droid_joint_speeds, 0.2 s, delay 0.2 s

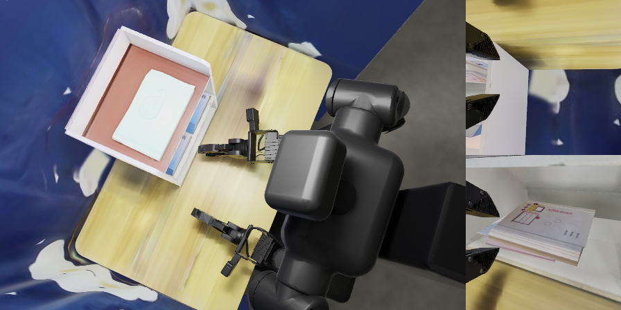R joints 26 -24 37 -123 -91 -24 -23, 343 -58 86, 82 30 -49, -46 -18 -87, 42. L joints 41 24 -34 -116 97 -34 -19, 285 143 98, 98 -8 -17, 17 0 98, 48. Camera 169 116 1287, 7 -16 -98, -92 -39 0

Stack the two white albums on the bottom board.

[0.18, -0.03, -0.06, -0.13, 0.06, 0.03, 0.02, 0.61, 0.00, 0.00, 0.00, 0.00, 0.00, 0.00, 0.00, 0.55]
